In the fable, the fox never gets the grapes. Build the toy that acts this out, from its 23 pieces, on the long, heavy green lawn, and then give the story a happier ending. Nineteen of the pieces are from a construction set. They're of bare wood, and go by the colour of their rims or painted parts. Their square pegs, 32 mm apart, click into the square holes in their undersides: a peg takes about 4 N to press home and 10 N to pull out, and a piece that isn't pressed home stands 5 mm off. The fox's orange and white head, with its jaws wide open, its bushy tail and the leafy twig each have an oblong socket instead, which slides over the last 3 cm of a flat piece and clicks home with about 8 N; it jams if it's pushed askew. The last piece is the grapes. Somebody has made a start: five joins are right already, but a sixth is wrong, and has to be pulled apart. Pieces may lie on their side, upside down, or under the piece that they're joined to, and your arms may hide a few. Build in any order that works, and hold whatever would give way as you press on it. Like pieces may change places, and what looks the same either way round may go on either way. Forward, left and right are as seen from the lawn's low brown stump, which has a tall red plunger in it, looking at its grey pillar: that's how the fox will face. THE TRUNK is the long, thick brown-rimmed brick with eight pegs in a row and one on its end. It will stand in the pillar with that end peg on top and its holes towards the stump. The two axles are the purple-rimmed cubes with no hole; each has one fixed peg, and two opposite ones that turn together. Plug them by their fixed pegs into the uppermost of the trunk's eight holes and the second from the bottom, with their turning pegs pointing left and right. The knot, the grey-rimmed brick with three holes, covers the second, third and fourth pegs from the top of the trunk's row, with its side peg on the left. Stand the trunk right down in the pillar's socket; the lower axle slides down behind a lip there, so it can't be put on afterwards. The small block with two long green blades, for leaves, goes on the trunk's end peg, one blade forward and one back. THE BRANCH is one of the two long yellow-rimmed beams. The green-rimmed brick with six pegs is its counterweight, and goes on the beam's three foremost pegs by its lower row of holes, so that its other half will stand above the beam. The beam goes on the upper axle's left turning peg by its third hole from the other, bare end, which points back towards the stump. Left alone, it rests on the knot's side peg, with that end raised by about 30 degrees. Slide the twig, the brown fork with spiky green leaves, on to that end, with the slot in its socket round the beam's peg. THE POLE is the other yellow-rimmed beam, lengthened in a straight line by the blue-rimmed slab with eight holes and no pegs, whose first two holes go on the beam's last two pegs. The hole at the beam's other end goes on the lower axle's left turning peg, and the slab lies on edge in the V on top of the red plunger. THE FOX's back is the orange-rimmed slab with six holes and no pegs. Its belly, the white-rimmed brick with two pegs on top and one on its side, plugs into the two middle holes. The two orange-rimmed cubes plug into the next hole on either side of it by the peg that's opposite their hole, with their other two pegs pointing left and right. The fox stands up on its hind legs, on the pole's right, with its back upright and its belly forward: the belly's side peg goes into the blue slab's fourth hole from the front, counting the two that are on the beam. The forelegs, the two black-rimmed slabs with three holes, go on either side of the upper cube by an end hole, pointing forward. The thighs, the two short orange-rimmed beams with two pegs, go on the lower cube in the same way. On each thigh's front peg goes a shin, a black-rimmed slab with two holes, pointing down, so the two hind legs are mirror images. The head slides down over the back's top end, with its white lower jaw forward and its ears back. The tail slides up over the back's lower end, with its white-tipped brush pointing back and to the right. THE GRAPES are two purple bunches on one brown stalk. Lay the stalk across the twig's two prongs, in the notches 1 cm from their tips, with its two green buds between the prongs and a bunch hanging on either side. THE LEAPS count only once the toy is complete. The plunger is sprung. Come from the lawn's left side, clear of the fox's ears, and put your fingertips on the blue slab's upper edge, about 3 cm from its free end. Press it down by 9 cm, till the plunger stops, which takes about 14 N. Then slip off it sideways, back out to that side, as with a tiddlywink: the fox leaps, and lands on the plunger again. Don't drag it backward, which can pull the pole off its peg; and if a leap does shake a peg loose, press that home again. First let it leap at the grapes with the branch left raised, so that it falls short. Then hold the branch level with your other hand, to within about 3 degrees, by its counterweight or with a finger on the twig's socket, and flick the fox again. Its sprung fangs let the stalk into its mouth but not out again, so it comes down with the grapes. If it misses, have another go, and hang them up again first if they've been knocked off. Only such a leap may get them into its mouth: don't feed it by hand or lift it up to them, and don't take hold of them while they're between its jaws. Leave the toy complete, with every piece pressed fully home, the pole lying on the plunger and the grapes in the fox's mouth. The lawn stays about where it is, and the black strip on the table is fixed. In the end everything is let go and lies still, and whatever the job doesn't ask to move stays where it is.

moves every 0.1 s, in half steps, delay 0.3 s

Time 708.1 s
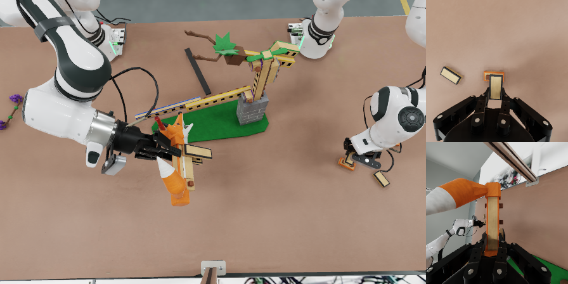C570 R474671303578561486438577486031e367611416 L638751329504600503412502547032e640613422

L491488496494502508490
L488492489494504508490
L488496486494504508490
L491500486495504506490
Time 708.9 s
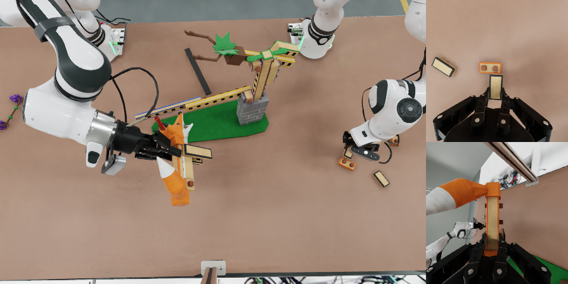C570 R474671303578561486438577486031e367611416 L639753336502600503412501547032e640610425

L496494475494502505490
L496494475494502505490
L496494475495502506490
L496492475495502506490
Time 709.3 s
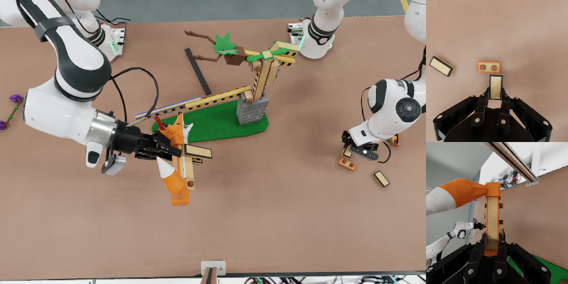C570 R474671303578561486438577486031e367611416 L638754336502600503412500547031e640610425

L496492475495502506490
L495492474495504506490
L495492474495504506490
L495492474495504506490
L495492474495504506490
L495492474495504506490
L494494475495502506490
L494494481
L494498485
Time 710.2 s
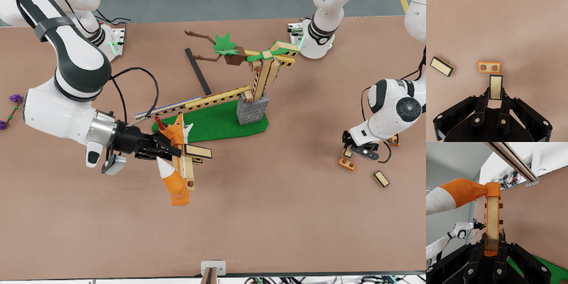C570 R474671303578561486438577486031e367611416 L639754336502600502412500547031e641610425

L494500488
L493500490
L493500490
L493500490
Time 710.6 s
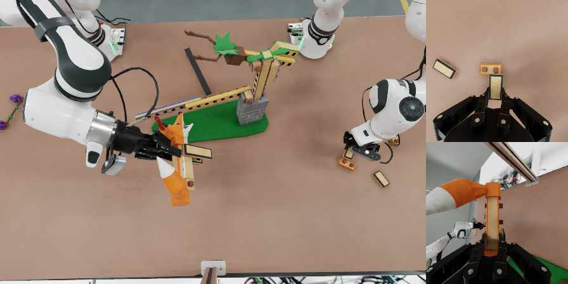C570 R474671303578561486438577486031e367611416 L639753334500600500412500548031e641610426

L493500490
L493500490
L494500491
L496502492
L498502496
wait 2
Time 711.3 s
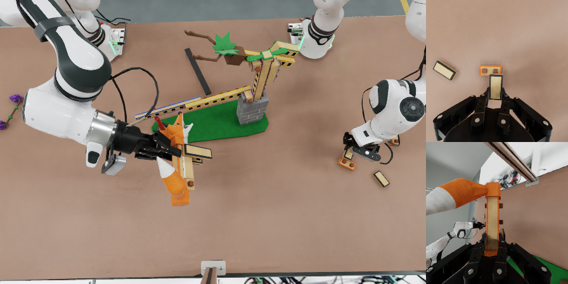C570 R474671303578561486438577486031e367611416 L638753333499600500412500548031e641611425

hold
hold
L498500496
L497502490501500498490
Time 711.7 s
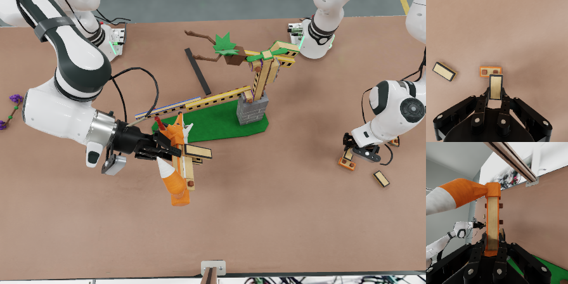C570 R474671303578561486438577486031e367611416 L638753333499600500412499548031e641611425

L495502486
L495504486
L494504488502498497490
L492506487504498495490
L494504491504498495490
L498502496505498494490
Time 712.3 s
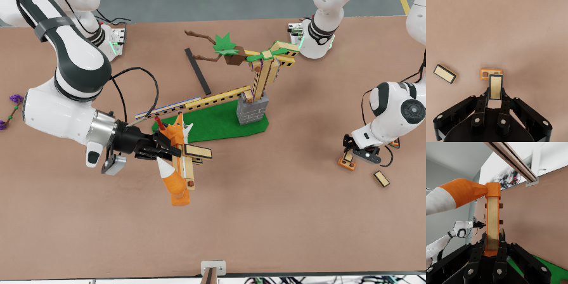C570 R474671303578561486438577486031e367611416 L637753331498600499412499548031e642612424

L503502500505496494490
L506500502505496494490
L505500504505496494490
L505502504503496492490
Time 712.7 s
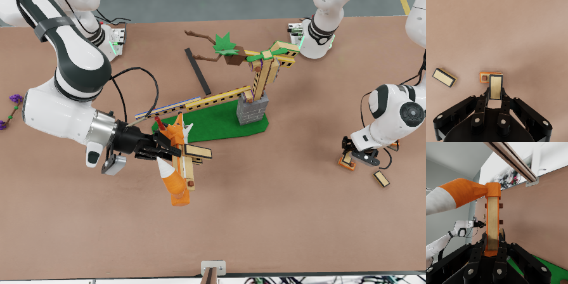C570 R474671303578561486438577486031e367611416 L636754329498600499413498548031e642613423

L505502504502496494490
L505502504502496494490
L505502504502496494490
L505502504502496494490
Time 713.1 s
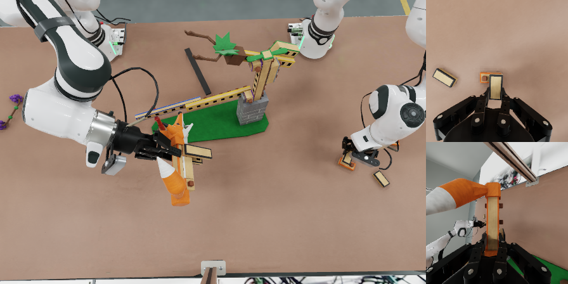C570 R474671303578561486438577486031e367611416 L636754329498600499413498548031e642613423

L505502504502496494490
L505502504502496494490
L506500505502498494490
L508500503
L509498502
L509498502
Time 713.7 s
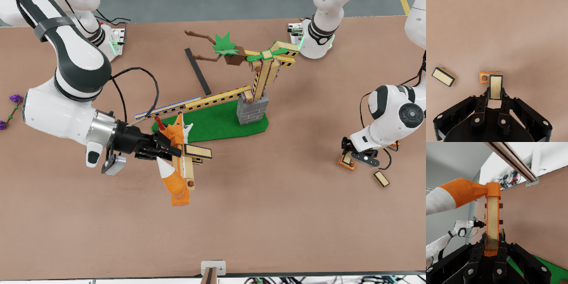C570 R474671303578561486438577486031e367611416 L636754329498600500412499547031e642613422

L509498502
L509498502
L509498502
L507498500
L504498501
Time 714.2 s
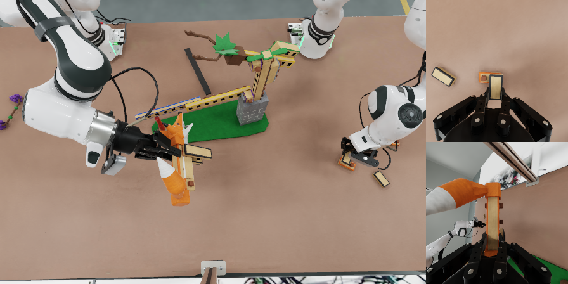C570 R474671303578561486438577486031e367611416 L636754329499600500411499546031e641613422

hold
hold
hold
hold
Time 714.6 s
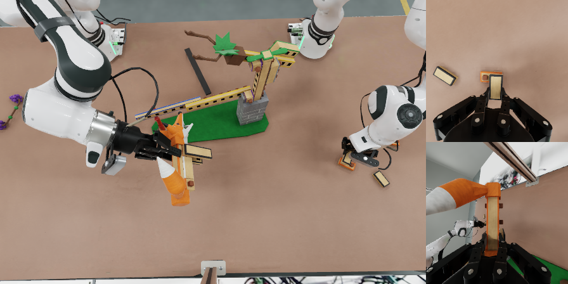C570 R474671303578561486438577486031e367611416 L637754329500600500412500547031e641613422

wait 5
L502502501
L502508501
L502508501
L499508502
L497506500
L497506500
L497506500
L497506500
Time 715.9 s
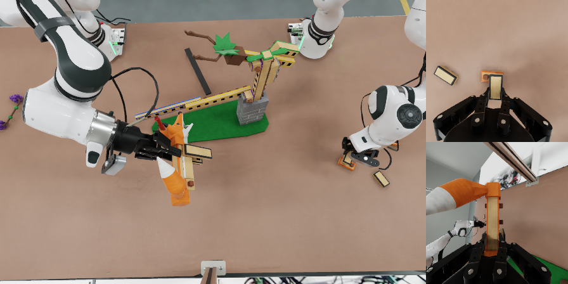C570 R474671303578561486438577486031e367611416 L637754329501600500412501547031e641613422

L497506500
L497506500
L497506500
L498504499
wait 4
L501502496
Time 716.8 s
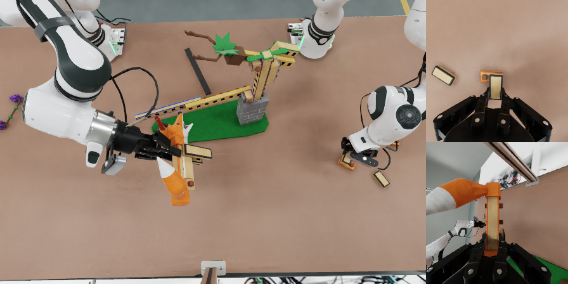C570 R474671303578561486438577486031e367611416 L637755330501600501412500547031e641613422

L501504496
L501504496
L499502494
L499502494
L499502494
L499502494
L499502494
L499502494
L501500496
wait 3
L500500497
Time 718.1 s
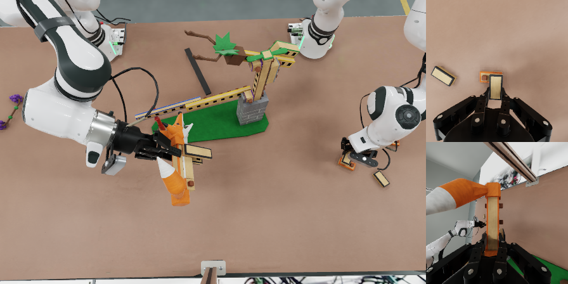C570 R474671303578561486438577486031e367611416 L637756329500600500412500547031e641614421

L500502497
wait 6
L500502500
L500504500
L500504500
hold
hold
hold
hold
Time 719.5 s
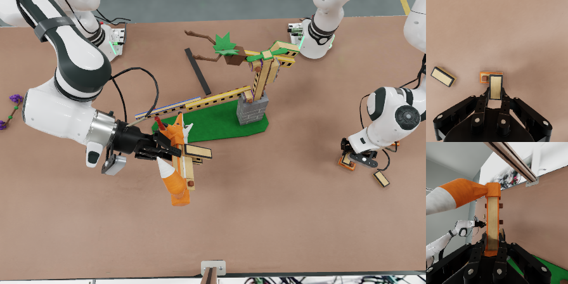C570 R474671303578561486438577486031e367611416 L637756329500600500412500547031e642614421

hold
L502502501
L500504503
hold
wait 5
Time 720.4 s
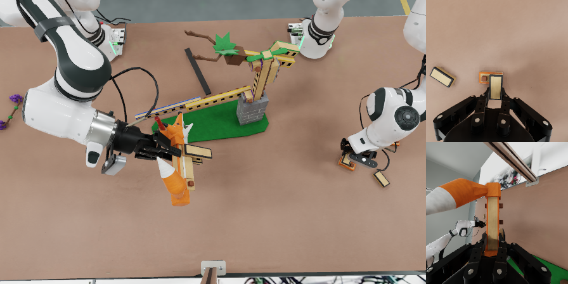C570 R474671303578561486438577486031e367611416 L637757329500600500412500547031e642615420

L499504502
L499510502
L499514504
L499518504
L498520509503500502490
L497524510
L498526513
L496530515506500502490
